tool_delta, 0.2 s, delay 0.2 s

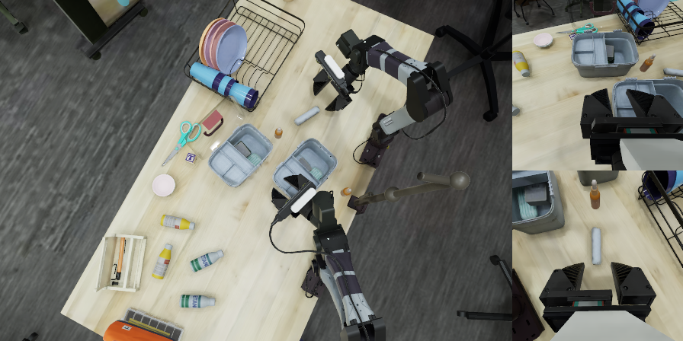R 225 1163 474, -53 77 -36, -56 0 83, 60. L 74 1106 163, -60 50 63, 73 1 69, 44. Camera 1244, -1 98 19, 100 1 0

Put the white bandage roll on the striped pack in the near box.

R484509529496500497499 L480503520498503499485
